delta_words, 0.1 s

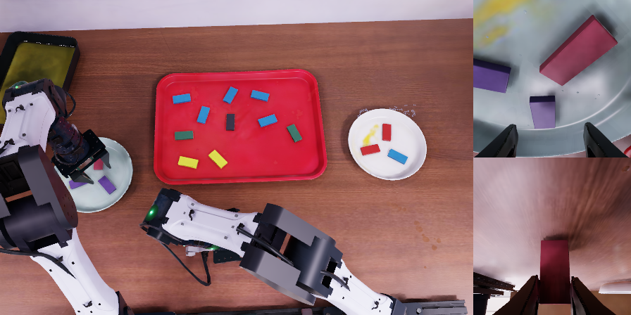R 34 860 147, 66 75 3, -4 -1 100, 19. L -311 858 299, 24 95 -20, 73 -4 68, 46. Camera 902, 0 93 36, 100 0 0

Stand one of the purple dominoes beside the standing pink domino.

R right 0 close 7 L right 0
